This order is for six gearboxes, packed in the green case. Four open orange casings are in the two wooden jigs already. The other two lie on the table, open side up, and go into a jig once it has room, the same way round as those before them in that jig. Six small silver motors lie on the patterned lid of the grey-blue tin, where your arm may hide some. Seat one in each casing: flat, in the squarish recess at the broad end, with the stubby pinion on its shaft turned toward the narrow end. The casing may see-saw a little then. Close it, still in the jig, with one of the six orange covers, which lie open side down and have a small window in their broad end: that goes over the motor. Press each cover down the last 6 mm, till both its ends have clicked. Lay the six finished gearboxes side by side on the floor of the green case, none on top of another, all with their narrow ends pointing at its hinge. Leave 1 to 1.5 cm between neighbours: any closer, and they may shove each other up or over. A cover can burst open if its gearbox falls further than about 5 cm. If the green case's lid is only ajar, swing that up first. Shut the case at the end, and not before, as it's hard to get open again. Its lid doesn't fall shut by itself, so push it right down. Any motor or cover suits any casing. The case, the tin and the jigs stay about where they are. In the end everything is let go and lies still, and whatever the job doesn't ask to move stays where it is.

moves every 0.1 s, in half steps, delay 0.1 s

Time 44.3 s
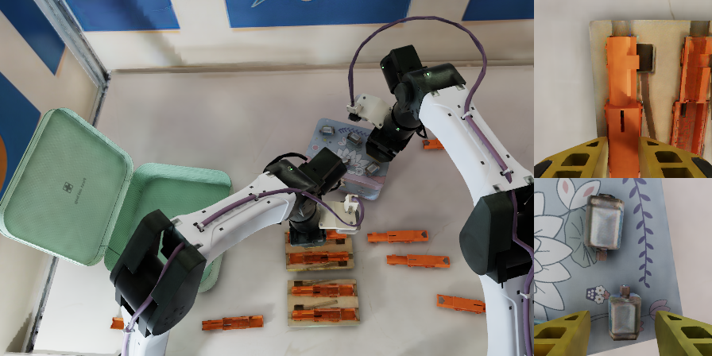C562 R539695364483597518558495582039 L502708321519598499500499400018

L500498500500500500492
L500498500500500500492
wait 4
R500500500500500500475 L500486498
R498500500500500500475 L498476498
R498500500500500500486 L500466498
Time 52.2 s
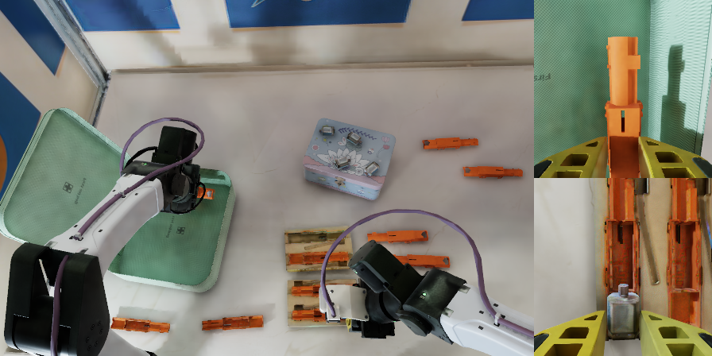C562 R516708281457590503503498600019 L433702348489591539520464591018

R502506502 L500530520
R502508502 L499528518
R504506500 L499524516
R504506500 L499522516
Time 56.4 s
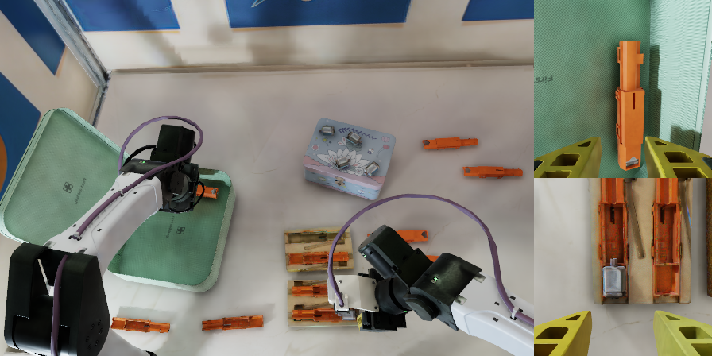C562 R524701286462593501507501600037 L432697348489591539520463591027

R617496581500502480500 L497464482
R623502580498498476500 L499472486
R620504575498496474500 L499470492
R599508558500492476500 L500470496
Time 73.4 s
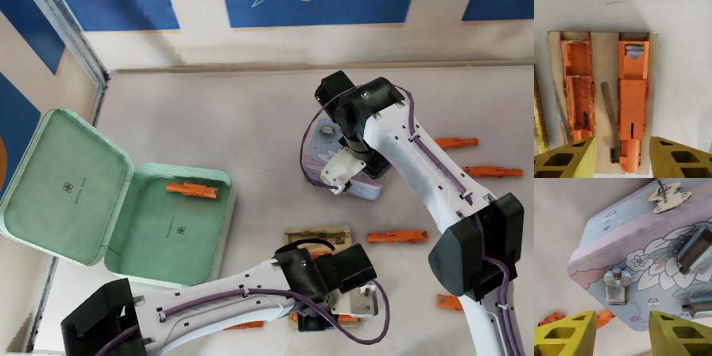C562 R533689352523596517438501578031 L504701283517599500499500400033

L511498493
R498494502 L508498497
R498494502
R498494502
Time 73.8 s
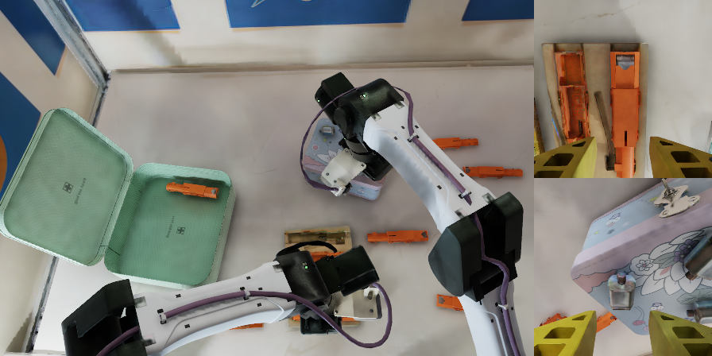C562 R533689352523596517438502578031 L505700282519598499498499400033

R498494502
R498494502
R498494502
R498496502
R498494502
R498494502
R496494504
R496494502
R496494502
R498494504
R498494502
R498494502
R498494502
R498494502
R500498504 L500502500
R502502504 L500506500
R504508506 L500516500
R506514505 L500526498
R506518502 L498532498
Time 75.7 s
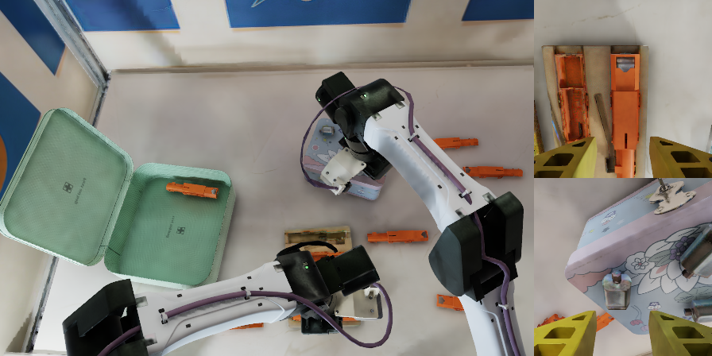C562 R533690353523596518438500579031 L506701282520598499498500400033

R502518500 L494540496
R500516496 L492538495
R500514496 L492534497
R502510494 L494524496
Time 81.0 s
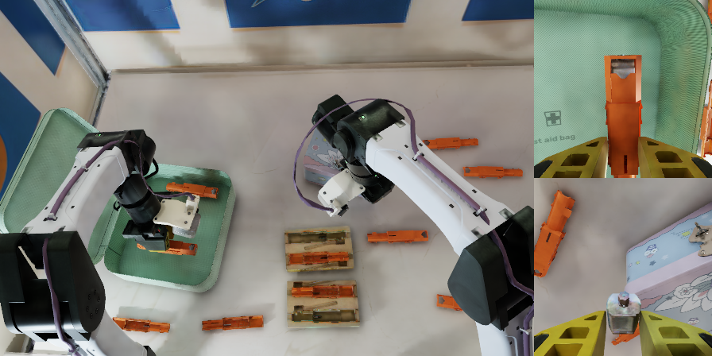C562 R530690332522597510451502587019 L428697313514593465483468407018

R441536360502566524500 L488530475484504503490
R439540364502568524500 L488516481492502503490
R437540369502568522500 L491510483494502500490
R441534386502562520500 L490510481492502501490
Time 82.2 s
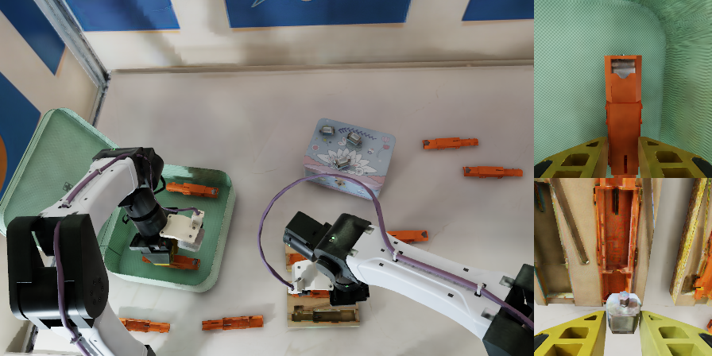C562 R517705294511599501500499600019 L427706311513592462482465408018

R492504495 L491494483490500501490
R494502495 L491494483490500501490
R494502495 L493494483490502501490
R496502494 L495492484492502501490
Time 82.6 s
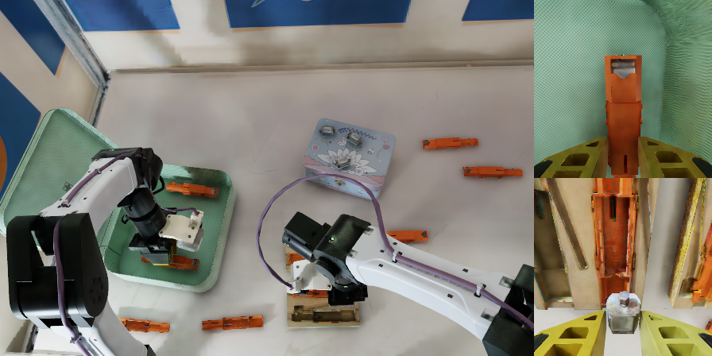C562 R516705293510599501501499600019 L426706311513591462482464408018

R498502496 L499490484492502501490
L499490488494500500490
L499492492
L500496496
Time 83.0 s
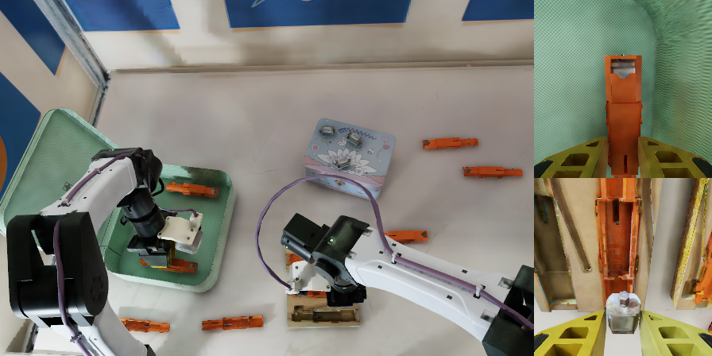C562 R516705293510599501502499600019 L426705309513590458482461410018

hold
hold
hold
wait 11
R500504498 L500498502502500500514
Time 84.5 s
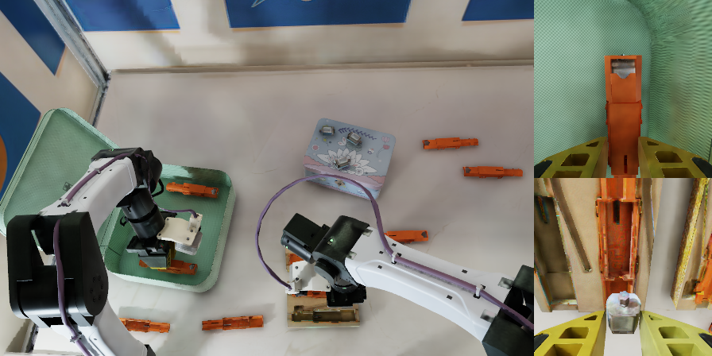C562 R516705293510599501502499600019 L426705309513590458482461410018

R502504496498500500500 L500498502502500500509
R502508496 L500498502502500500506
R504510496
R504514496 L500490504
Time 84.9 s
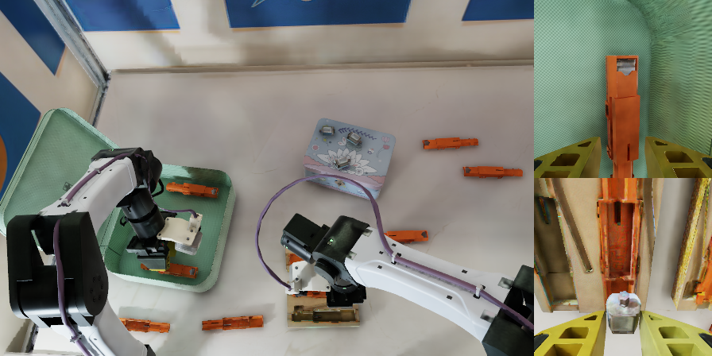C562 R516705293510600500502499600019 L426705309513590458482461410027

R504514498 L502482504500500500500
R500512500 L503458512
R500508500 L505434518
R500508500 L505430516502500500500
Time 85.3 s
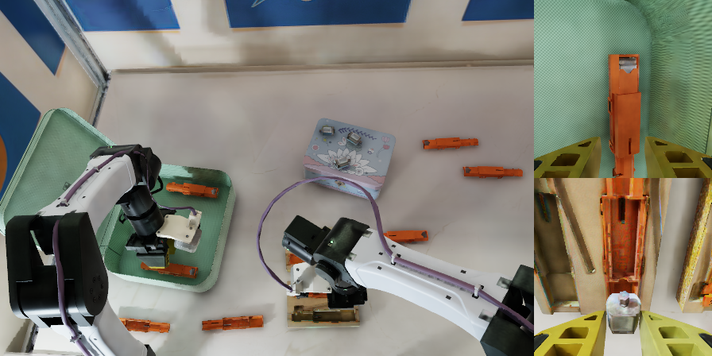C562 R516706292510599500502500600019 L426701311513591460482462409027

R500508500 L506434505504498500500
R500506500 L507456493
R500506500 L507470491
R502506500 L507482493
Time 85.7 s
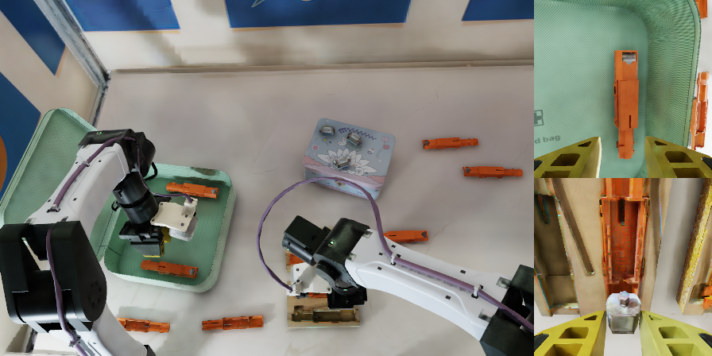C562 R516707292510600500502500600019 L426695312513591462482464408027

R502508500 L506488498
R502508500 L506490500
R502508502 L506490502
R502508502 L506492502
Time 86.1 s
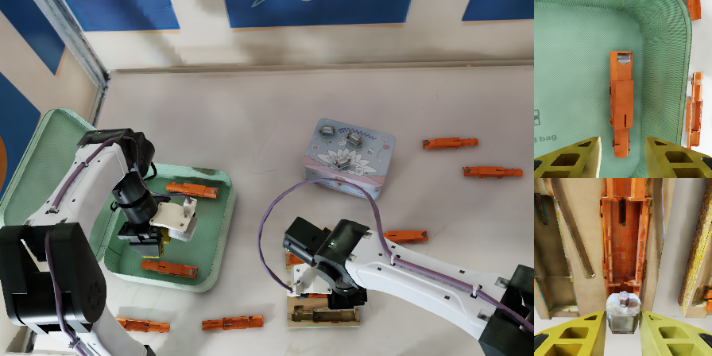C562 R516708292510600500502500600019 L426694312513591461482464409027

R502508502 L506494500
R502506502 L504496500
R504506502 L504498500
R504506502
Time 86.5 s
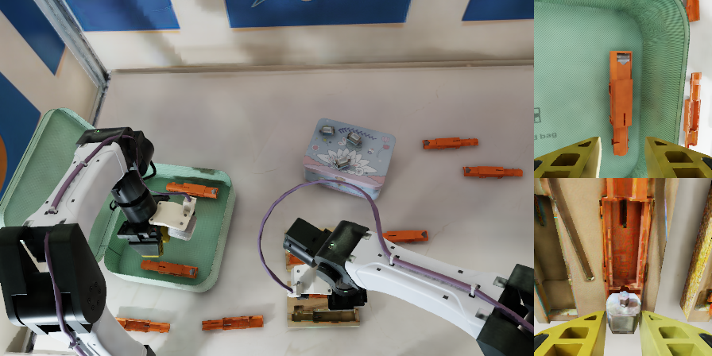C562 R516709292510600500502500600019 L426693312513591461483464408027

R506504502
R504504504
R506504502
R506504502
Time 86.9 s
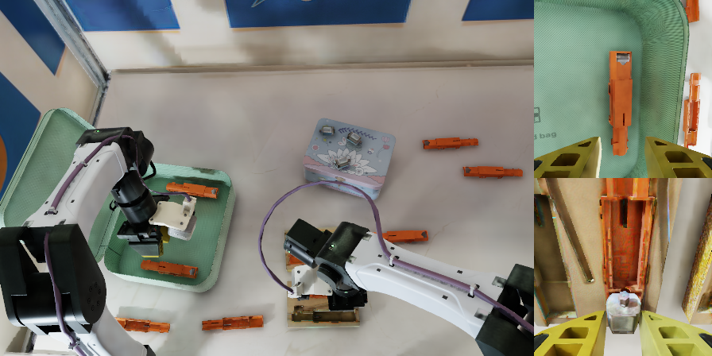C562 R516709292509600500502499600019 L426693312513591461483464408027

R504504502
R504504502
R504506502
R504504502
R504504502
R504504502
R504504502
R504504500
R504504500
R504504500
R502504500
R504504500
R504502500
R504500502
R506498502
R506498502
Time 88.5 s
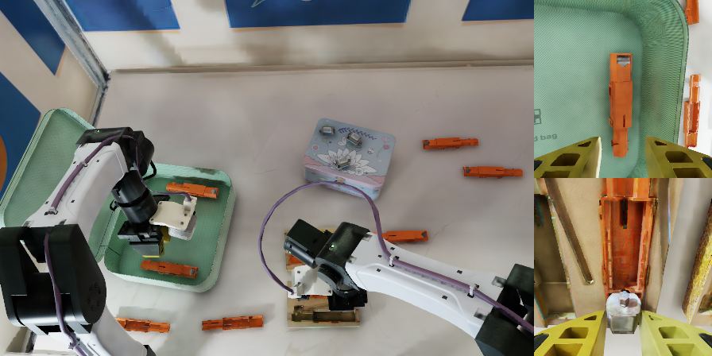C562 R516709292509600500501499600019 L427693312514591461483464408027

R506498502500502498500
R506498502
R506500502
R506502502
R504502502
R504504502
R504504502
R504504502
R504504502
R504504502
R504504502
R504504502
R504504502
R504504502
R504504502
R504502502
R502498502
R498488502
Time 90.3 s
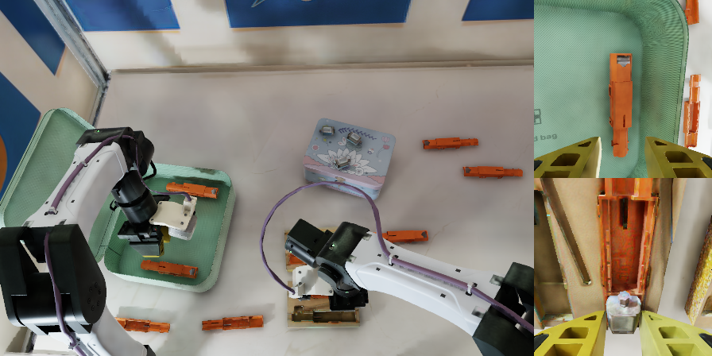C562 R517710292510599500502500600019 L427693312514591461483464408027

R498484502
R498484502
R498484502
R498484502
R500484502
R500486502
R502486502
R502488502
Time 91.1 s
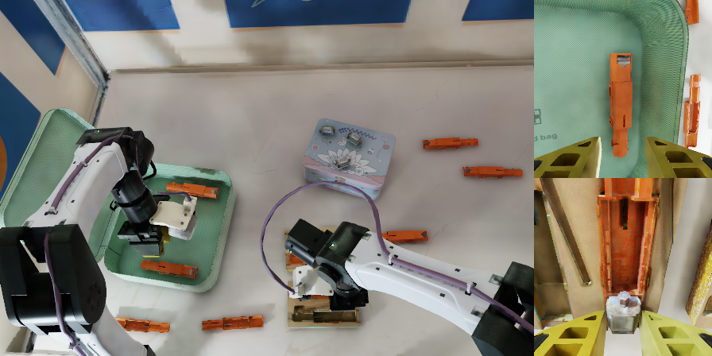C562 R517710292510599499502501600019 L427693312514591461483464408027

R502490502
R500490502
R500490502
R500490502
R500492504
R500494502
R500496502
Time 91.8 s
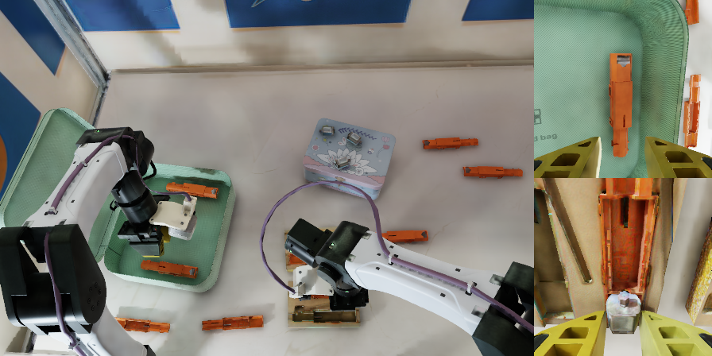C562 R517710292511599499502501600019 L427693312514591461483464408027

R498498502
R498500502
hold
R498502502
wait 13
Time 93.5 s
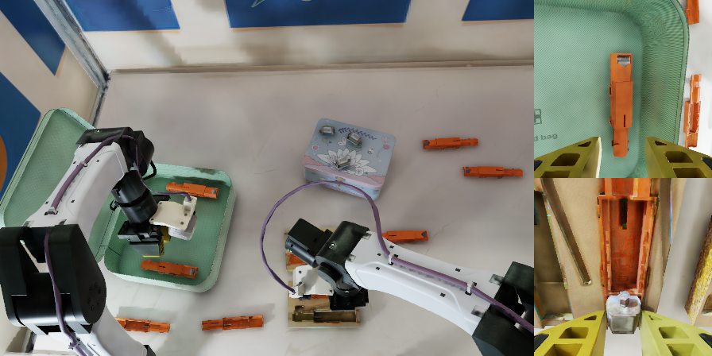C562 R517710292510599499502500600019 L427693312514591461483464408027

hold
hold
hold
R500498500500502500514
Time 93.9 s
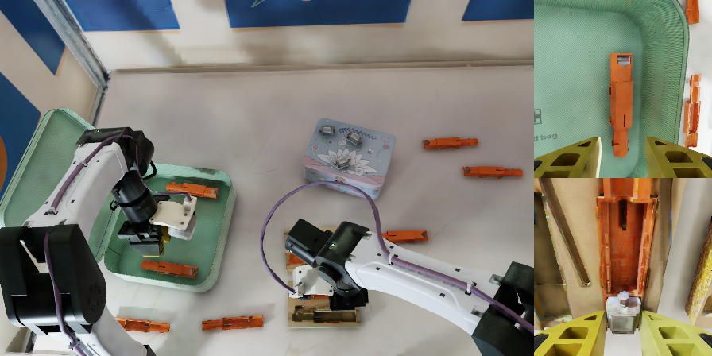C562 R517710292510599499502500600021 L427693312514591461483464408027

R500498500500502500513
R500498500500500500509
hold
hold
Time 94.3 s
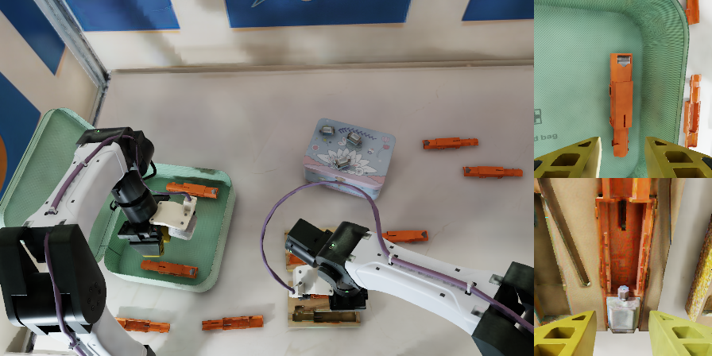C562 R517710292510599499502500600031 L427693312514591462483464408027

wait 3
R502488500
R504480498498500498500
R506454496
R506430496
R510426503498500500506
R517438507498500500506
R542466523494500504500
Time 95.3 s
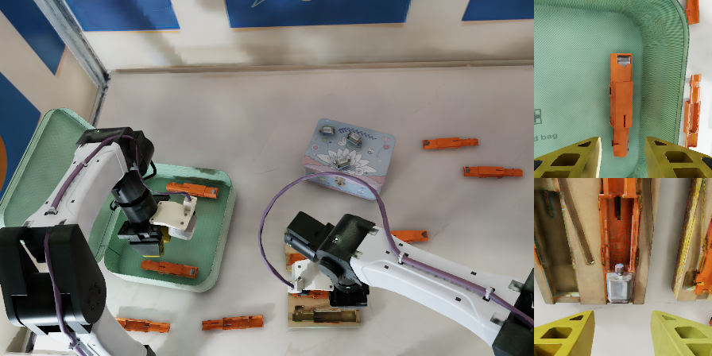C562 R517701293508600501504499600036 L427693312514591462483464408027

R560486541495496510500
R582498570496494522500
R593506585497490532500
R584510594497486540500
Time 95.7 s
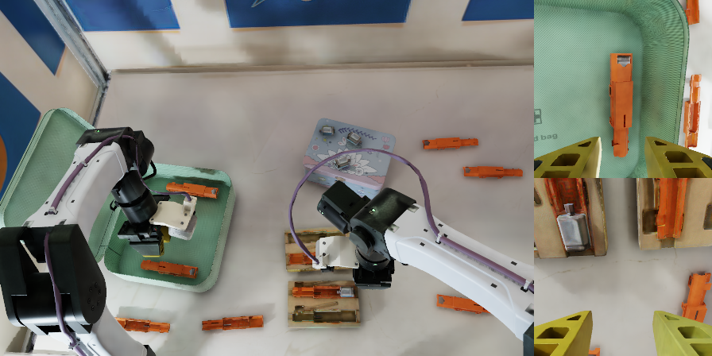C562 R533700304504600499510500599036 L427693312514591462483464408027

R570510597500480544500
R542514575501476540500
R521518557501476536500
R493528537500476528500
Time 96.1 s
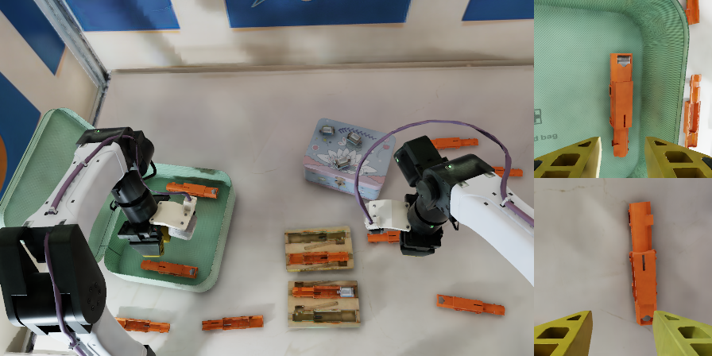C562 R548700317489599501511500599036 L427693312514591462483464408027

R478536524500480522500
R471530516499484516500
R475526510497490512500
R480524502495492510500
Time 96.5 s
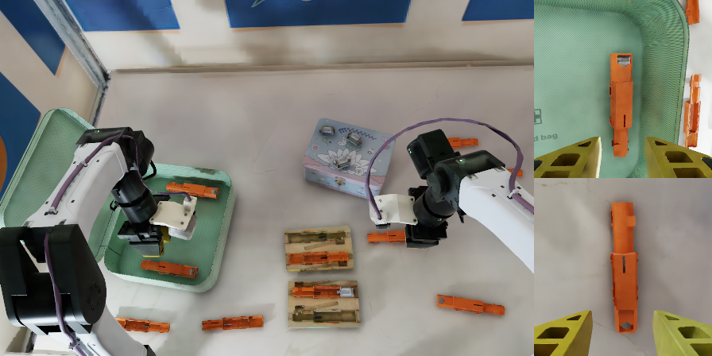C562 R548702320484599503505498600037 L427693312514591462483464408027

R482524499493494509500
R482522497493494509500
R482522497493494509500
R486518497493494509500
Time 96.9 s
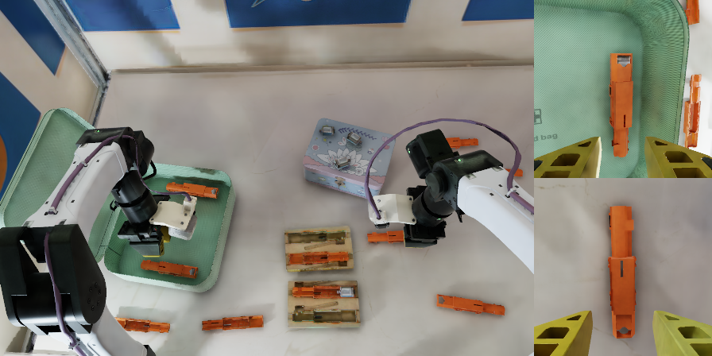C562 R547704320482598501503500600037 L427693312514591462483464408027

R490510499496496506500
R494504498
hold
hold
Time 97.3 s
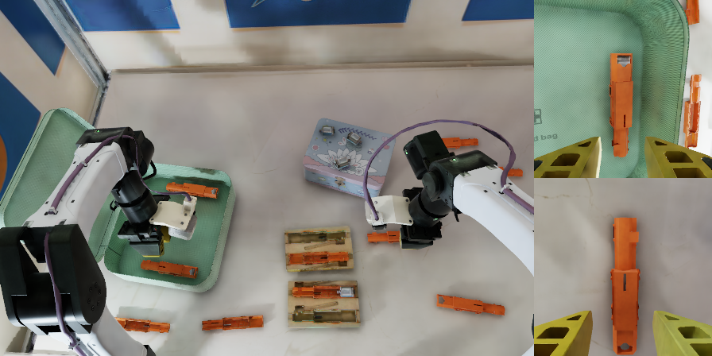C562 R545705320479598499501501600037 L427693312514591462483464408027

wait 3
R504504500
R504508502
R506516504
R508526505500500496500
R506532505
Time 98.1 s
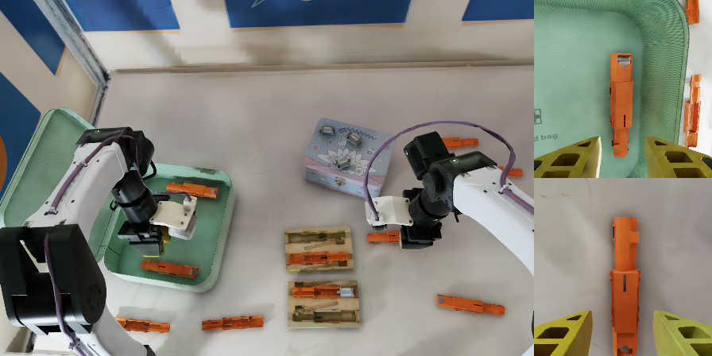C562 R546707320479598499502502600037 L427693312514591462483464408027

R504532506
R504528506
R505524508
R505514508
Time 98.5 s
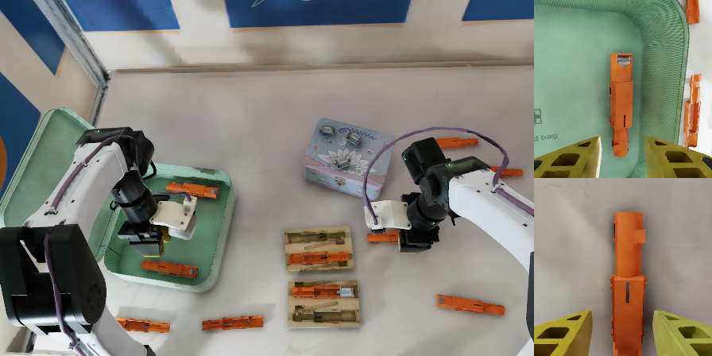C562 R546711320479598498501502600037 L427693312514591462483464408027

R505508508
R506504505
R506502504
R506502502
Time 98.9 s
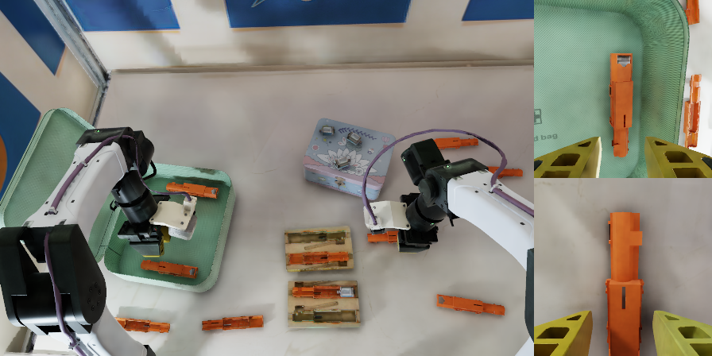C562 R546712320479598499501502600037 L427693312514591462483464408027

R506502502
R506502502
R506502502
R506502502
R504502502
R504502502
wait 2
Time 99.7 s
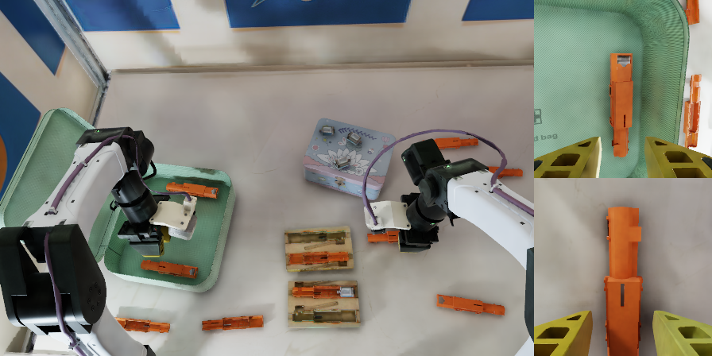C562 R546713320480598499501501600037 L427693312514591462483464408027

hold
hold
hold
R498500500500500502473
R498500500500500502472
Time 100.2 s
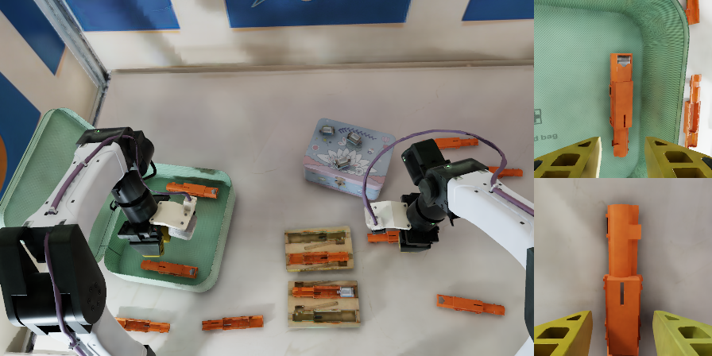C562 R546713320481598499501501600024 L427693312514591462483464408027

R498500500500500502485
R498500500500500502492
R498500498500500500492
R498500498500500500492
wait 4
R498488498
R498476498
R498452498
R498428498
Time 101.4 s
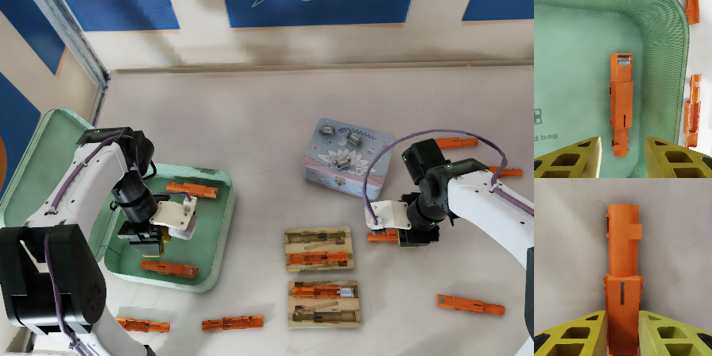C562 R547712320481598499501502600018 L427693312514591462483464408026

R485426491
R473434484
R440444457
R413448439
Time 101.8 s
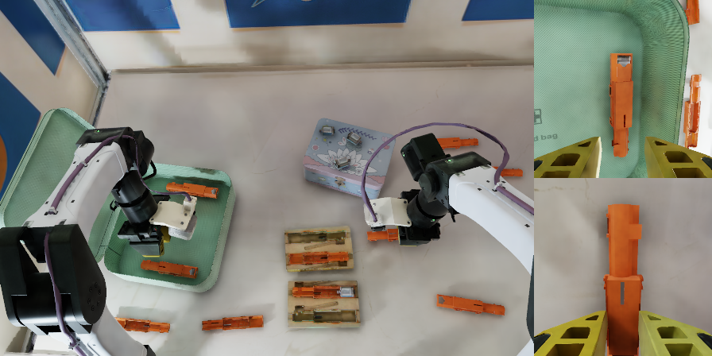C562 R543707319481598498500502600018 L427693312514591462483464408026

R391452418504506502490
R384458407502510500490
R382460409504514500490
R383460417504518500490
